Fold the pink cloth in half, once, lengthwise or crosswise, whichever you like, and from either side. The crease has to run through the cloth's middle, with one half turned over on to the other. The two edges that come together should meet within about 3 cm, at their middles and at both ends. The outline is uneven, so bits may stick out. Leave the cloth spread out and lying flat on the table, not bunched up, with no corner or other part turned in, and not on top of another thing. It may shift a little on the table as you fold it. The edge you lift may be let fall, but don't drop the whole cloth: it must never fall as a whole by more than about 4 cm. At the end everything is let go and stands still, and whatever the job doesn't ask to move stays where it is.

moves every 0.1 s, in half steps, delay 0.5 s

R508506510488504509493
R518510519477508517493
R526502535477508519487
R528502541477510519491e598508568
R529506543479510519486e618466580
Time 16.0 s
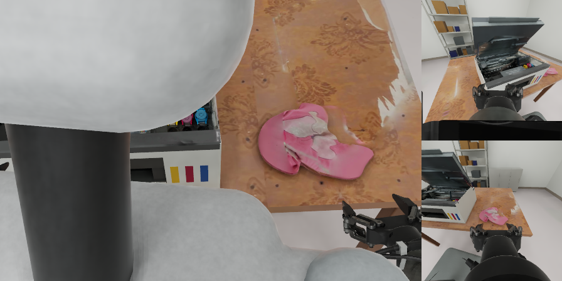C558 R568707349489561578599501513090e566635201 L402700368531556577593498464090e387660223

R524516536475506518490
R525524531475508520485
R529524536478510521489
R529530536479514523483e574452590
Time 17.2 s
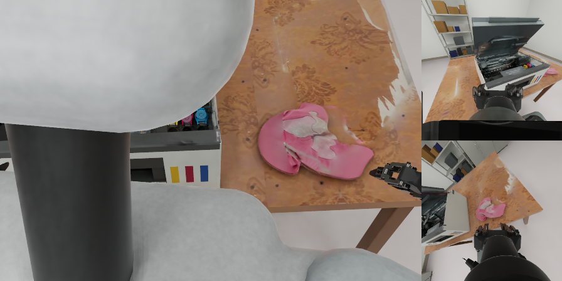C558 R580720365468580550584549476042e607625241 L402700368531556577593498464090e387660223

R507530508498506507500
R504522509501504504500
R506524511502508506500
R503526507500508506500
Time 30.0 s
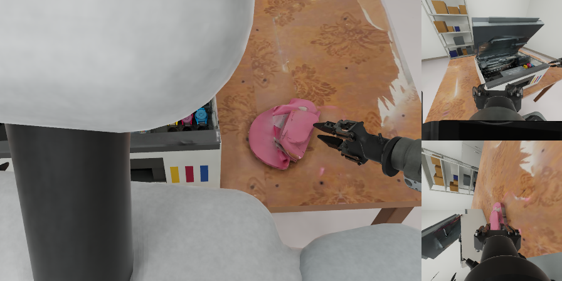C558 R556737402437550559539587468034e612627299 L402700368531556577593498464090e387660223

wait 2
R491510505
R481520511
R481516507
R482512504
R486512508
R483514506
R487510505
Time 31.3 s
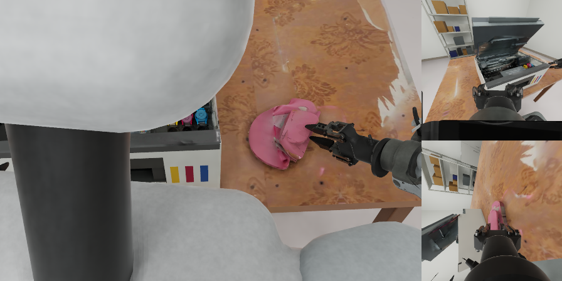C558 R552741404437550559538586468034e611630303 L402700368531556577593498464090e387660223

R489504506
R493502505502500499466
R496500501499500498466e502506493
R500498500500500500478
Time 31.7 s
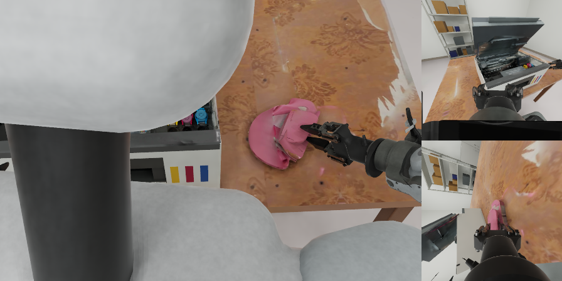C558 R550743405437550559538586468034e610631305 L402700368531556577593498464090e387660223

R502500499500500500487
R501502497500500500487
R502500499500500500487
hold
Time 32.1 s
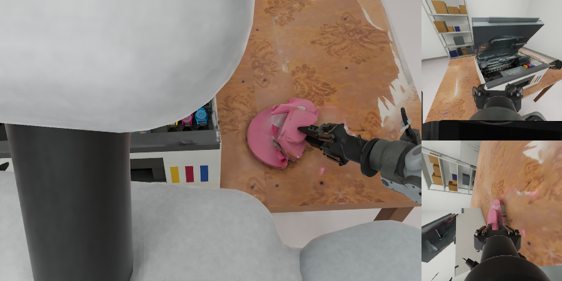C558 R548744406437550559539586468018e610632306 L402700368531556577593498464090e387660223

hold
hold
hold
hold
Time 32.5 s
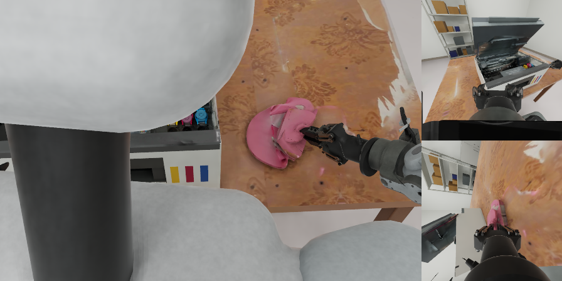C558 R548743406437550559538587468014e610632305 L402700368531556577593498464090e387660223

R498492501492500486490
R496484501487500471490
R495472504485500465490
R493470505485500467490
R490468508486500469490
R484468508486498469490
R479470512486498469490
R473470514486498469490
R470474516487498471490
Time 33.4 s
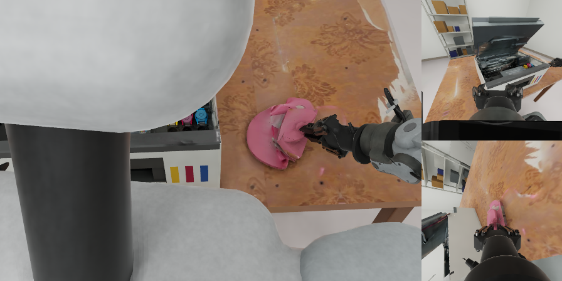C558 R549742405449568553555573459014e611627303 L402700368531556577593498464090e387660223

R468476516487496471490
R467480515486496469490e467506570
R466480517486496469490e459510578
R463484514484496470490
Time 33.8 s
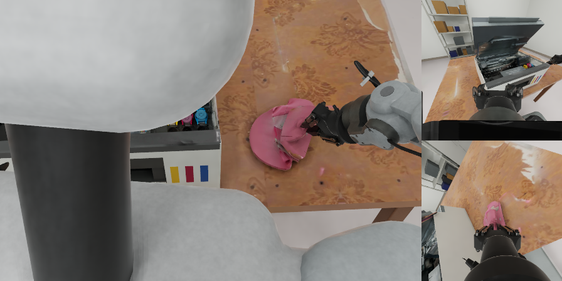C558 R549739405469585543570551451014e611623306 L402700368531556577593498464090e387660223

R467490515484498470490
R466488517486498469490
R467492515485496467490e427518583
R467496515485496467490e419524580
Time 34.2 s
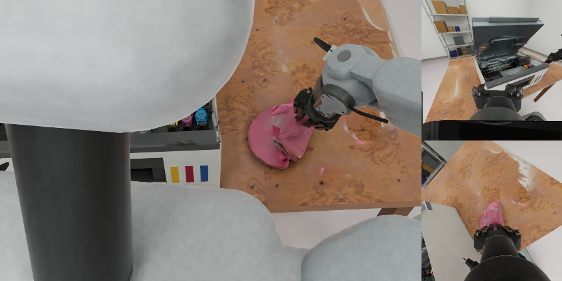C558 R548736407491594533580526446014e605622319 L402700368531556577593498464090e387660223

R464500513484498470490
R466502511484498468490
R468504512484496468490
R469506509484496468490
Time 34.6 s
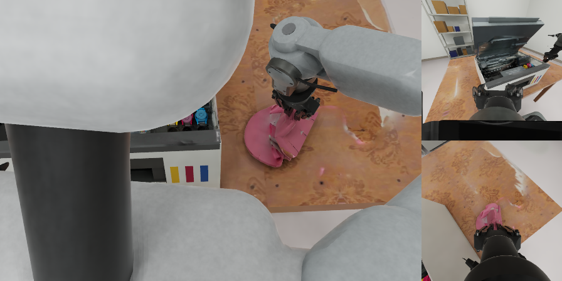C558 R545734408514597521583500444013e593623336 L402700368531556577593498464090e387660223

R471506509483498466490
R466510511492498484514
R458510518503498503508
R461514517510500520511
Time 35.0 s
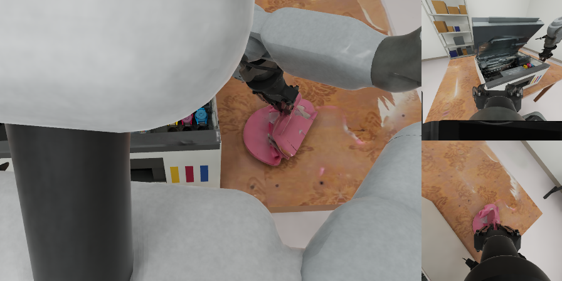C558 R542734410537592510580474446013e576626350 L402700368531556577593498464090e387660223

R465512515512500526505
R480506510509500518500
R481502507509500518505e536510482
R476500509510500522505e543514477
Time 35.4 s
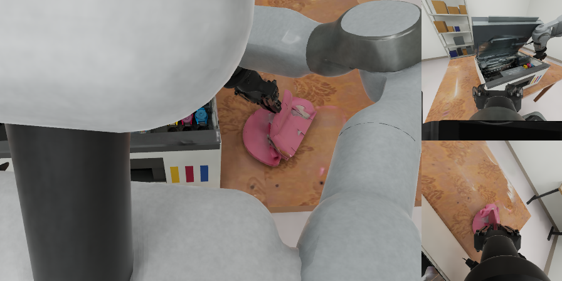C558 R537735412552586503575457450018e559628359 L402700368531556577593498464090e387660223

R478502504508502522500
R487504500503500514500
R489492498508500521500
R485482499514500531500
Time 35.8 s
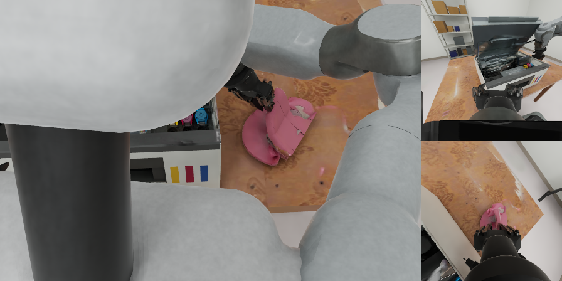C558 R531737415540591509580471448026e564628357 L402700368531556577593498464090e387660223

R499484498510502520500
R507490497502502506500e523510483
R497496499e504512494
R493500498
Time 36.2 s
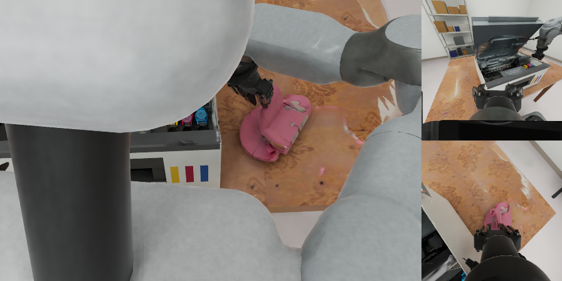C558 R528736417527595515583485446030e571629353 L402700368531556577593498464090e387660223

hold
hold
hold
R491502504506500511500
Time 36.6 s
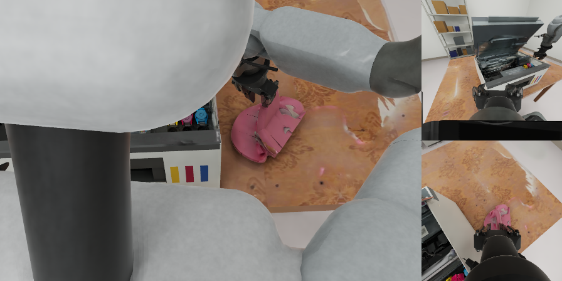C558 R527734417517597520584497445030e579629348 L402700368531556577593498464090e387660223

R488506507511500517500
R493508503511500517500
R494510500510500515507
R491512499511502517507e532534460
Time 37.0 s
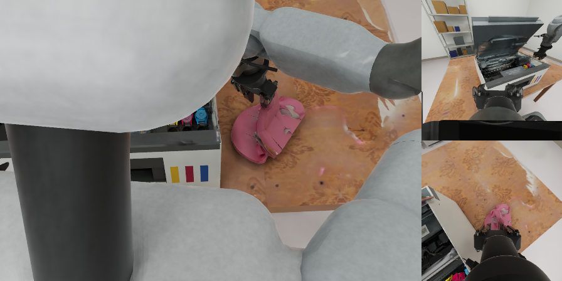C558 R527734417517597520584497445030e580630347 L402700368531556577593498464090e387660223

R495514498509502518505e533538458
R496516491505502513500
R502514489
R498510490
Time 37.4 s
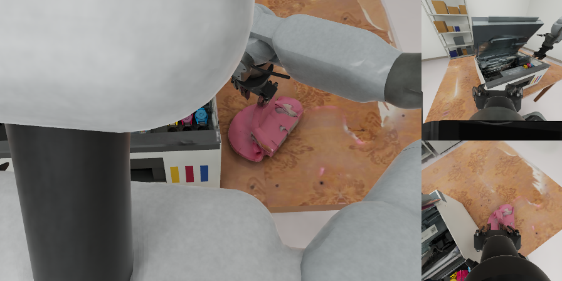C558 R524734419506596527584510446031e584631343 L402700368531556577593498464090e387660223

R498506494
R497504497
hold
hold
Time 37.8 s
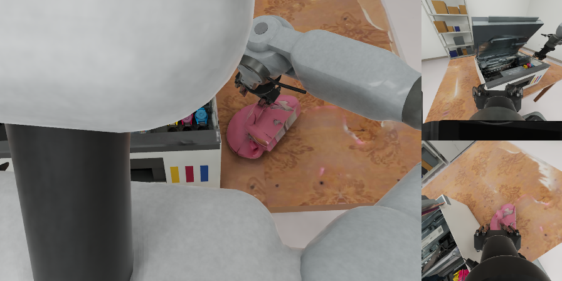C558 R523735420497594534582522446037e589636337 L402700368531556577593498464090e387660223

hold
hold
hold
hold
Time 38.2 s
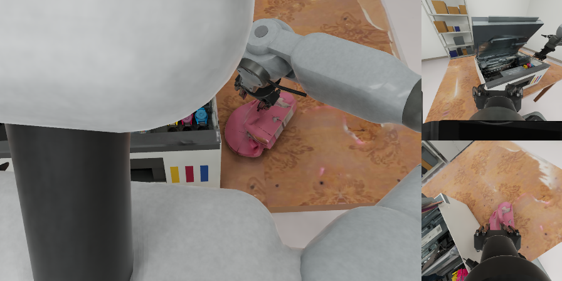C558 R523736419497594533582522446037e590636337 L402700368531556577593498464090e387660223

hold
hold
hold
hold
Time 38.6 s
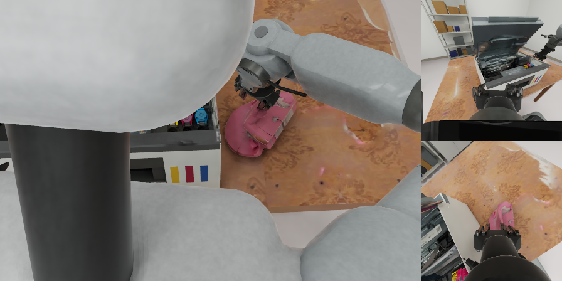C558 R523736419497594533582522446037e590636337 L402700368531556577593498464090e387660223

hold
R500486500501500504500
R498472501503500507500
R496468508506500511500
R492468514509500512500
R493484509506500511493
R492494507505500507493e507520485
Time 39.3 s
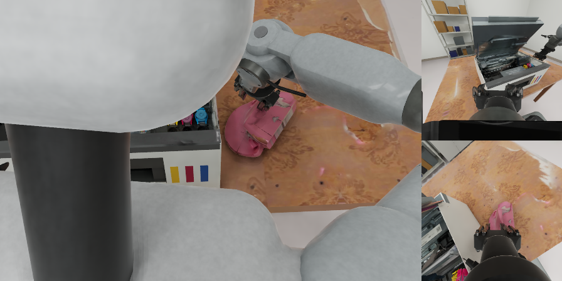C558 R522736419496594533582522447037e590636336 L402700368531556577593498464090e387660223

R494500507505502507495e503524486
R491500505503502507500
hold
hold
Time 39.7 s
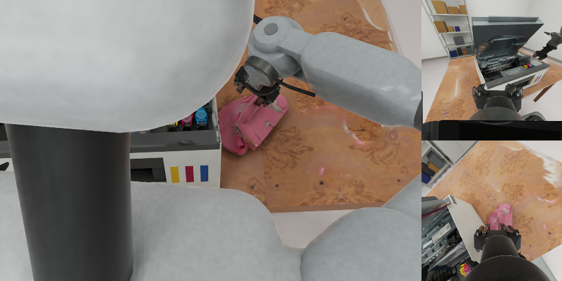C558 R520732420489592537580530448036e593636334 L402700368531556577593498464090e387660223

hold
hold
hold
hold
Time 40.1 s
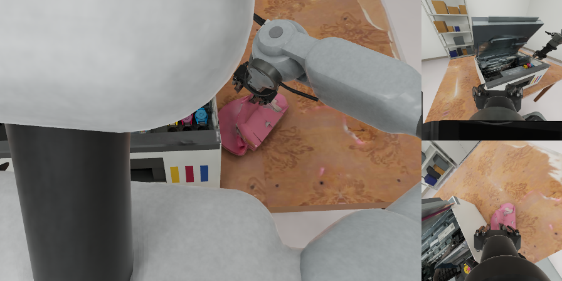C558 R518732421485591539579534449031e593638332 L402700368531556577593498464090e387660223

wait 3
R499488498488500496500
R501478497476498492500
R495470508475498490500
R495474510475500490500e450504549
R493488505472498489500e445516546
R490500502473500491500
R490504502485500495500
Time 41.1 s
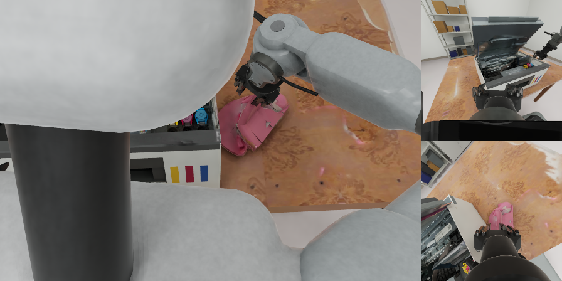C558 R519731419487594532579529446031e592638333 L402700368531556577593498464090e387660223

R493498505
hold
hold
hold
